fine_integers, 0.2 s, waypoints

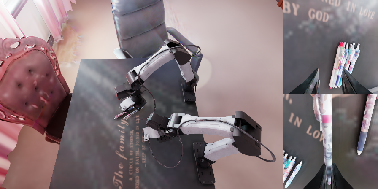R 325 -65 60, -9 12 -99, 56 -81 -15, 9. L 218 88 80, 15 -34 -93, 19 -91 36, 36. Camera 316 455 948, -1 -57 -82, -100 2 0
32543,-6506,6031,-28595,-8933,758,947,21801,8846,8008,27576,3019,1545,3555

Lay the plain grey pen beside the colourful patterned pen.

29915,-4700,7607,-26717,-7443,253,316,24201,6818,9762,24923,2822,2716,3616
